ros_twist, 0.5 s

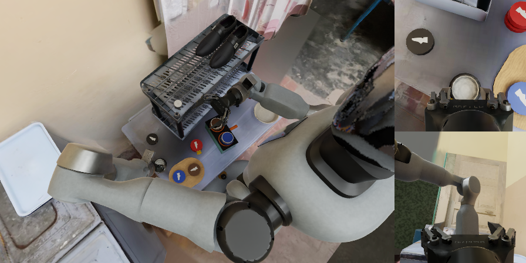R 295 80 471, -6 95 31, 99 2 14, 88. L 368 294 31, 15 -27 -95, -88 -48 0, 60. Camera 88 256 1091, 27 -21 -94, -62 -79 0

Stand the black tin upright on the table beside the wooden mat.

right_twist: {linear: {x: 0.000, y: 0.000, z: 0.000}, angular: {x: 0.00, y: 0.00, z: 0.00}}
right_gripper: {position: 0.088}
left_twist: {linear: {x: -0.002, y: 0.001, z: -0.009}, angular: {x: 0.00, y: 0.00, z: 0.00}}
left_gripper: {position: 0.049}
